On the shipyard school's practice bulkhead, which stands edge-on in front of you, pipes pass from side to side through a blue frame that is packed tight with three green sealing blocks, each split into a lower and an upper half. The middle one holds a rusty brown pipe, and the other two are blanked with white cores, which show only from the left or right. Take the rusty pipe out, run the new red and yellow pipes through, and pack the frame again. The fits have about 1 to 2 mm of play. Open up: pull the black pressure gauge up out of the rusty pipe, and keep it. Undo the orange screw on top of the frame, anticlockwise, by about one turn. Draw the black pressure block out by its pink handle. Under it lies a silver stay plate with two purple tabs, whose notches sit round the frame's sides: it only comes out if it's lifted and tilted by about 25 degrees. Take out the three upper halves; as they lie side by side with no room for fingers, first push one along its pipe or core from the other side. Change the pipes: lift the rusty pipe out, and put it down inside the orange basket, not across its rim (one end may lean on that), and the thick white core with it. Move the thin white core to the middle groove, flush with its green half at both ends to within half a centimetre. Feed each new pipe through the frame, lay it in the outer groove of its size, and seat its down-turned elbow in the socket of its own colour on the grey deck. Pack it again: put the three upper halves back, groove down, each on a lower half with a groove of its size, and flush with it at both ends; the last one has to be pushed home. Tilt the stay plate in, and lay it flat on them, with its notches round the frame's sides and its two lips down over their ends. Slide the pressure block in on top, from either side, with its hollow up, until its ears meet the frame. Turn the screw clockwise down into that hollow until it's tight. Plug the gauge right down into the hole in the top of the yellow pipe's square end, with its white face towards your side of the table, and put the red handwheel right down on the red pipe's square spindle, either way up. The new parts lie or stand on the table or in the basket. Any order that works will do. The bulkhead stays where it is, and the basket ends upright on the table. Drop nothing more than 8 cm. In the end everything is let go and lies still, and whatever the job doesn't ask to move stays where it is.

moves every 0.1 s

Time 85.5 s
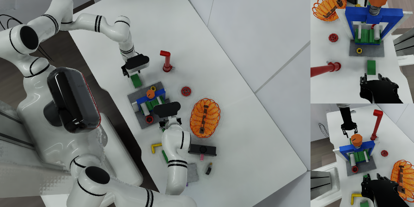C574 R514813320493592538598499522031e517726236 L477825377505599487409499459046e421736396

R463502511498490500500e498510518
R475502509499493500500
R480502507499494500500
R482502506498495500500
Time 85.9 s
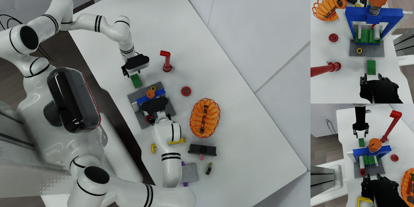C574 R504814323489593535595500531031e517728242 L477825377505599487409499459046e421736396

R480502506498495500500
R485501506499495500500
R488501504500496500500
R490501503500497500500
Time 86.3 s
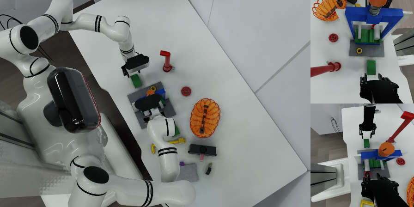C574 R499814325487594533593500536031e517729245 L477825377505599487409499459046e421736396

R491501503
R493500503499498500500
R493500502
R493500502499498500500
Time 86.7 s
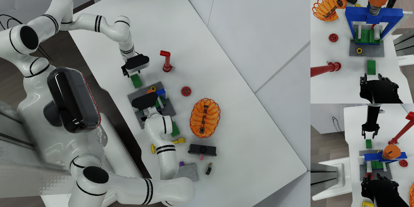C574 R496814325486594532592501539031e517730247 L477825377505599487409499459046e421736396

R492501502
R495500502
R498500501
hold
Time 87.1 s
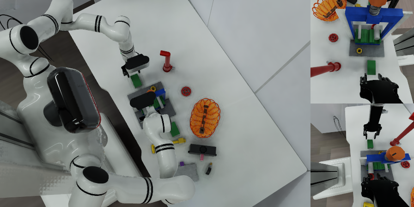C574 R495815326486594531592501540031e516730249 L477825377505599487409499459046e421736396

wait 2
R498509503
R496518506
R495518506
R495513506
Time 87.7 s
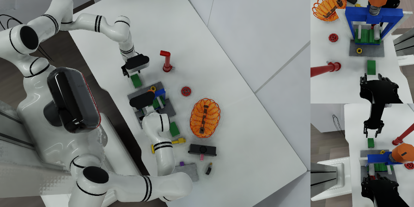C574 R494820327486594531592501540031e515733250 L477825377505599487409499459046e421736396

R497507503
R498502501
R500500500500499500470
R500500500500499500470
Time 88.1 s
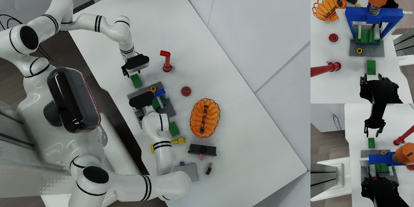C574 R494822328486594531591501540022e514733251 L477825377505599487409499459046e421736396

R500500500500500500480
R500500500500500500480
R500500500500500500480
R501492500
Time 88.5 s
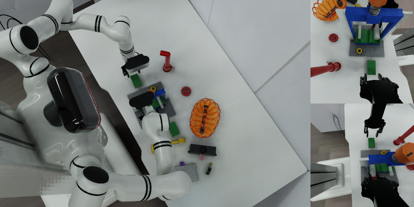C574 R494821328486594531592501540022e514733250 L477825377505599487409499459046e421736396

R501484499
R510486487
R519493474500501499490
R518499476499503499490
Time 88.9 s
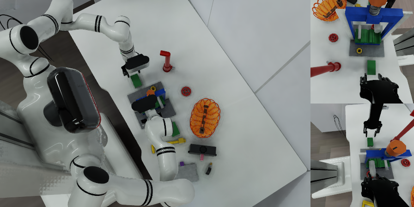C574 R497817322486594531592500540022e516730245 L477825377505599487409499459046e421736396

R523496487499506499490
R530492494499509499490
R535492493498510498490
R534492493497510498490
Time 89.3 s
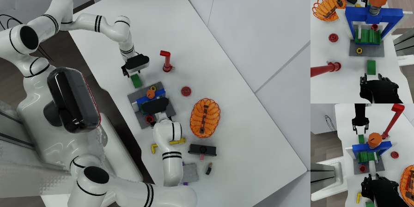C574 R509814319491595531596499529022e518727242 L477825377505599487409499459046e421736396

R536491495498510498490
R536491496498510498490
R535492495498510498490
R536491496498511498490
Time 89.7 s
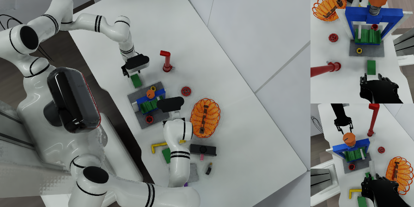C574 R523811318498596529599498514022e520723242 L477825377505599487409499459046e421736396

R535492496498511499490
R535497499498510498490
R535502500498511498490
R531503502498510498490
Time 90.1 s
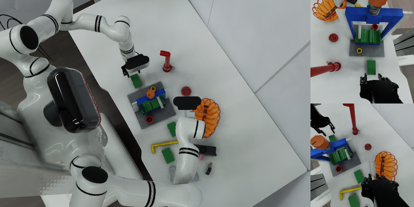C574 R538810317505597526600495498022e521721245 L477825377505599487409499459046e421736396

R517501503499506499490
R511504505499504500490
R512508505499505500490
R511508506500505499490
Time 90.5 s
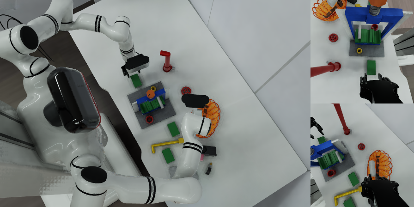C574 R544813318508597524599494490022e521721249 L477825377505599487409499459046e421736396

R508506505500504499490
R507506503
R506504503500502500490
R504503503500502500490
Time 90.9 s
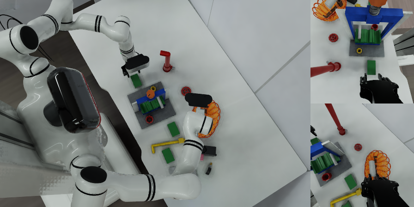C574 R547815319510597523599493487022e521722252 L477825377505599487409499459046e421736396

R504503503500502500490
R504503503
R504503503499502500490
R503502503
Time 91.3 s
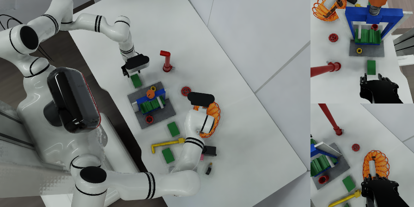C574 R549816319511597522598493484022e521723254 L477825377505599487409499459046e421736396

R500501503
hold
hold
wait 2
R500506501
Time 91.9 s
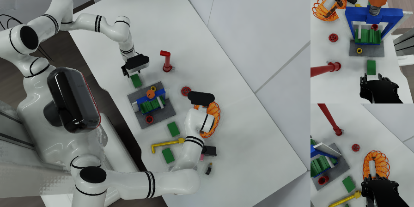C574 R549816320511597521598493484022e521723255 L477825377505599487409499459046e421736396

R500511500
R499512500
R499510499
R499508499
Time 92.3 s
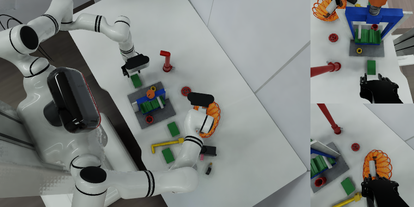C574 R549820320510597522598493484022e520725256 L477825377505599487409499459046e421736396

R499507499
R499507499
R500507499
R500507499
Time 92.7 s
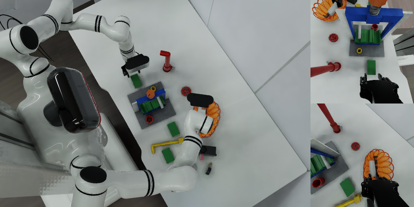C574 R549823320511597522598493484022e519726256 L477825377505599487409499459046e421736396

R499505499
R499502500
hold
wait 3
R500500500500500500514
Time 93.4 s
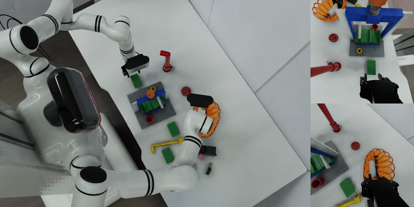C574 R549824320510597521598493484022e519726257 L477825377505599487409499459046e421736396

R500500500500500500510
R500500500500500500508
hold
hold
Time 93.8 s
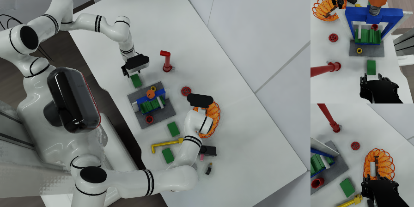C574 R549824320510597521598493484031e519726256 L477825377505599487409499459046e420736396

hold
R498487498 L509497503496494496491
R496474497 L519493506492488491491
R491477499503495500500 L522493510490485490493
R483488501505491501500 L520493509490486490500
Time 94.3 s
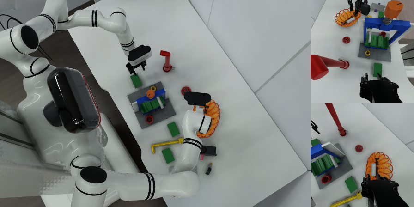C574 R545816321508596525599494489031e520724252 L484822379520595477416504445038e416737397

R475496504505489503493 L521493509490486490500
R474498507506488503493 L521493509490485490500
R472500510507487503500 L521493509489485490500
R471501509506488503500 L521493507489486489500
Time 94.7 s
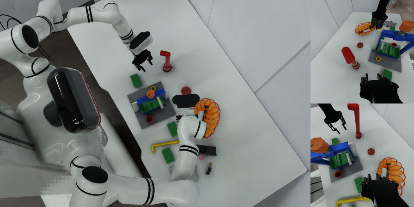C574 R533815325499594534600498508024e519726247 L494818383539587470430507429038e411739396

R471501509506488503500 L522493507489485490500
R469501510507487503500 L522492506489486490500
R481502505504493502500 L513495503494492494500
R483502505503494502500 L510497503495492495500
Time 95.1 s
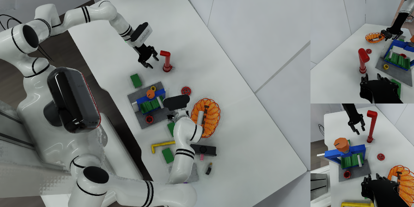C574 R524815328491591540597499523024e518728245 L501816386554578468443505418038e408742393

R482501506504492502500 L514495504493491494500
R480501506504493503500 L513496505493491494500
R489500503502497502500 L508498502496495496500e500507491
R490500503502497501500 L506499501497496497500e500506492
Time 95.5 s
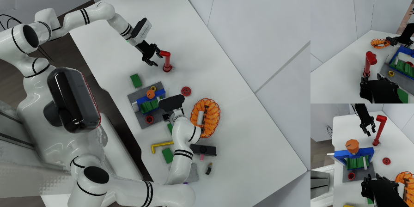C574 R518815330486589543595500532024e517729244 L506814388562571468452503412038e408744390

R490500503502496501500 L506499500496496497500
R489501503502496501500 L506498502497496497500
R492501502501497501500 L505498502497496497500
R493501502501497501500 L505498501498497498500
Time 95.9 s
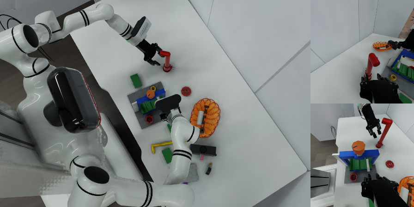C574 R515816332482588545593500537024e516730244 L508813388567567469456501410038e408745388

R494500501 L504499501498497498500
R494500502501498501500 L504499502498497498500
R493500502501497501500 L503500502498497498500
R494501501 L503499501498497499500
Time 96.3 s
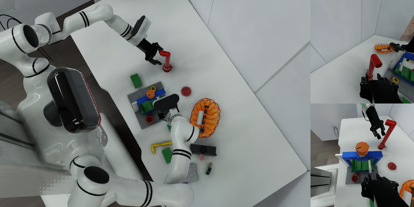C574 R512816332480587545592500540024e516731245 L510813389570565470460500408038e408746387

R497500500
hold
hold
hold
R497509504
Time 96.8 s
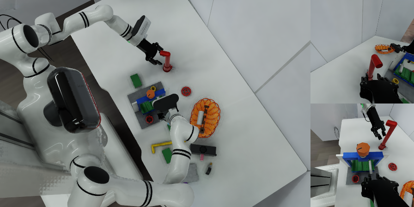C574 R512816333480587545592500540024e515731245 L510813389570565470461499408038e408746387

R495517508
R493517509
R495512509
R498506505
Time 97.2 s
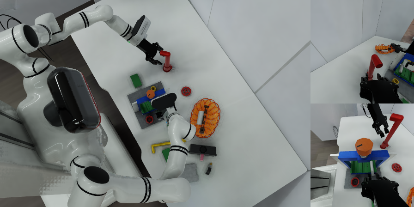C574 R510822335480587545592501540024e514734249 L510812389570565470461499408038e408746387

R499502503
R500500501501500500476
R500500501501500500476
R500500500500500500488
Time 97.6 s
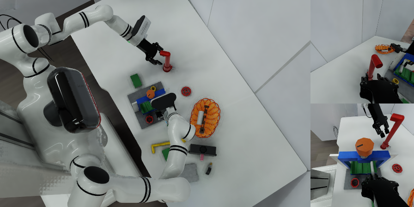C574 R510822336480587545592500540012e513734249 L510812389570565470461499408038e408746387

R500500500500500500489
R500500500500500500489
R500500500500500500489
R500493500
R499486500
R493489496
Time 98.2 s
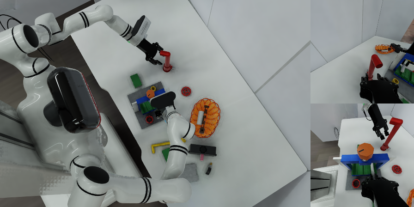C574 R508819336479586546592501540012e514734248 L510812389570565470461499408038e408746387

R488496492
R491501492
R494501494
R492501495
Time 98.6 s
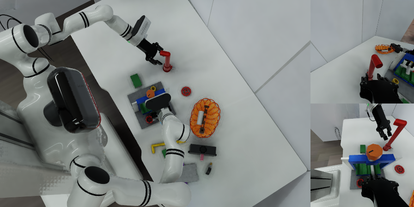C574 R504818334479587546592501540012e514734245 L510812389570565470461499408038e408746387

R490501494
R495501496
R498504497
R500505498
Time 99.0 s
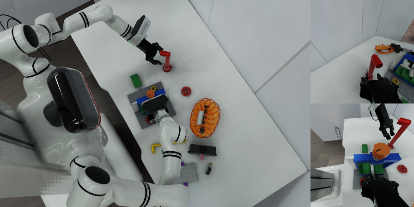C574 R502819332480587545592501540012e513735244 L510812389570565470461499408038e408746387

R500505499
R499506500
R499506500
R499506500
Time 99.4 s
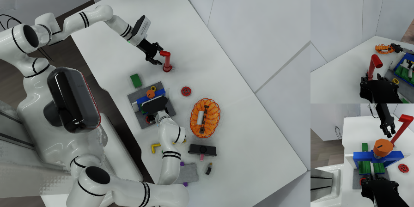C574 R502822332480587545592500540012e512735244 L510812389570565470461499408038e408746387

R499503501
hold
hold
hold
L506505498
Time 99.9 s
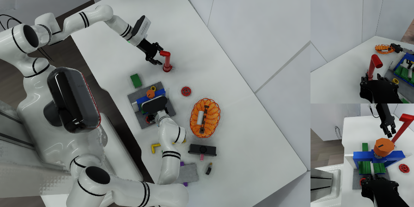C574 R502822332480587545592500540012e512736244 L510813389570565470461499408038e408746387

L511509495
L515510492500499499500
L515510493
L511509494
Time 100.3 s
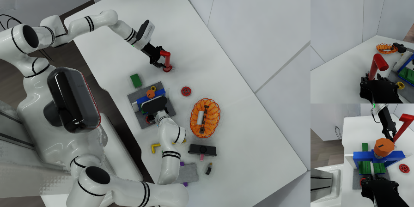C574 R502822332480587545592500540012e512736244 L515818387571565471462500407038e413747385

L511505495
L507502497
L503500498
R500500500500500500514 L501500500500500500463
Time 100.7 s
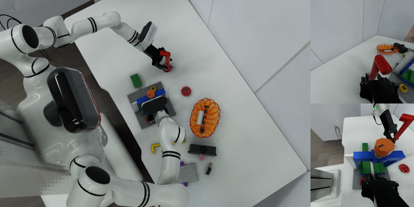C574 R502822332480587545592501540013e512736244 L517818386571564471462500407032e415747384

R500500500500500500513 L500500500500500500463
R500500500500500500510 L500500499500500500475
L500500499500500500479
L500500500500500500479
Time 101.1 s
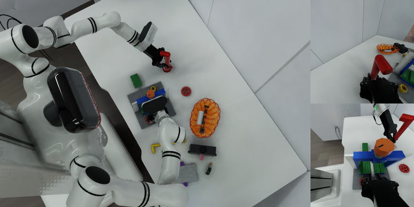C574 R502822332480587545592500540024e512735243 L517819386571564471463500407022e415747384

L500500500500500500479
hold
R503486494500501501500
R505472489499503503500
R508476489499503502500
R506476493497507505513 L500492500
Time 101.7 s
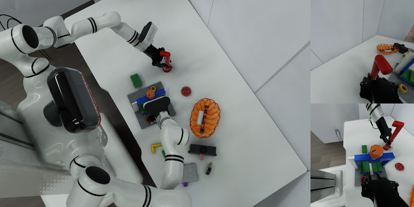C574 R502813330478586545593506535026e514732240 L517818386571564471463499407022e414747384

R503469497495512510513 L500485500
R504463500495514511508 L497485502503500497490
R503464499494514511500 L493489503505500496490
R503464499494513511500 L490493503507499495490
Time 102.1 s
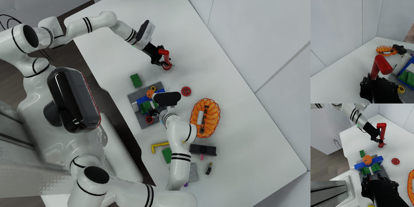C574 R503799329472585544596524514036e518725241 L516812386574562474463506407022e409748383

R502464499495513511500 L491493504508498493490
R502465499495513511500 L489496503508498492490
R502465499494513511500 L489496503508498492490
R502467502494514511500 L489495502507498492490
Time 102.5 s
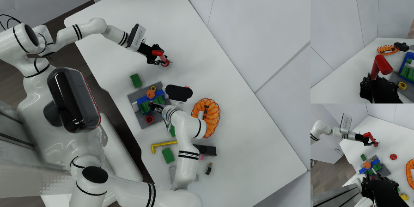C574 R503785330467584543591541491036e522719242 L512809387581556483466522409022e399752377

R501470504495514511500e504492506 L490494503507498492490
R497478510495513511500e502498511 L490495503507498492490e479502485
R493486516495513511500 L490495503508498491490e480501485
R488493525495513512500 L489495504508497492490
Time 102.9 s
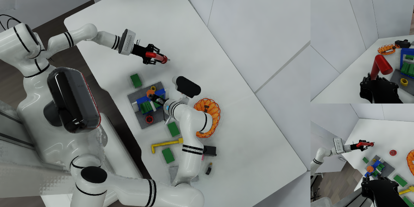C574 R502778335462581544578554469036e523718247 L508807389588547490470537412022e392753370

R487498530495513512500 L490494504507497492490
R484501533496513512500 L491493502507498491490
R484501534496513512500 L490494502506497492490
R485502534495513512500 L490495501506497492490e491501484
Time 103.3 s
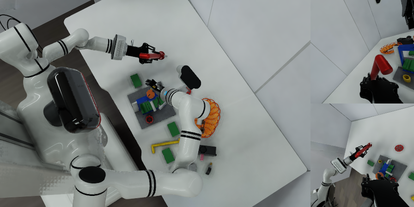C574 R498779347458578547559563449036e522720257 L504804390593537498478551417022e389754361

R485502534495513511500 L490494501506498491490e493500487
R484502534496513511500 L489495504506498492490
R484503534496513512500e488510527 L490493503506498492490
R486503531496512511500e488509525 L492493499506499492490
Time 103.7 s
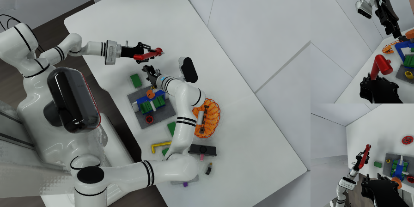C574 R493780361455574551535567434036e519722267 L500802391597526503486563423022e387755355

R486502526496510509500 L493495500505499493490
R489501521497508507500 L495495500503499494490e497499500
R494499513499504504500 L498496499501499496490e493498506
R495499510499503503500 L496498502501499498490
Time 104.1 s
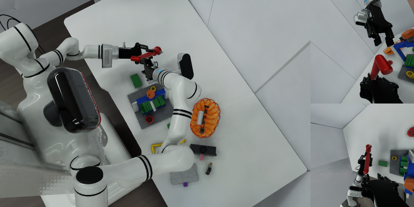C574 R489781368454572552522566428036e516723273 L499800391598519506491567426022e387755354

R495499511499504504500 L495499503503499498490
R494500511499504504500 L496498501503500497490
R495500509499503503500 L498497499
R496499508499502502500 L500496499501500498490e495498506
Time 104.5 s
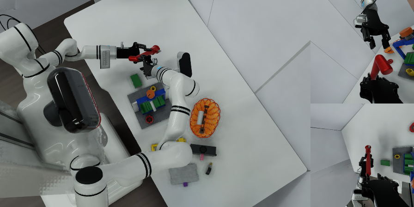C574 R488782371454571553515565426036e514724276 L497800391599516507494570429022e387755354

R497498507500502502500 L500496500e495498507
R497498507500502502500 L497500503501499499490
R497499506499502502500 L497500502502499498490
R497499506500502502500 L499498499
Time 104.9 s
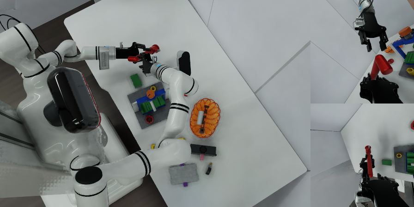C574 R487782374454570554511565425036e513724278 L496800392599514508495571430022e386754355

R497498505 L501496499e495498508
R498499502 L501497499e495498508
L499499502
hold
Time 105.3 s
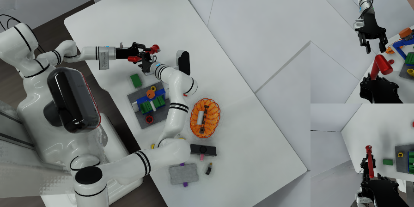C574 R487782374453570555510565425036e513724278 L496800392599513508496571430022e385754357

hold
hold
hold
hold
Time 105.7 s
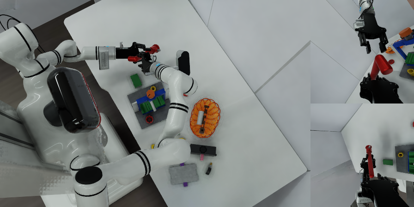C574 R487782375453570555510565425036e513724278 L496799392599513508496571430022e385754357

hold
hold
R497504504
R494509506
R494507505
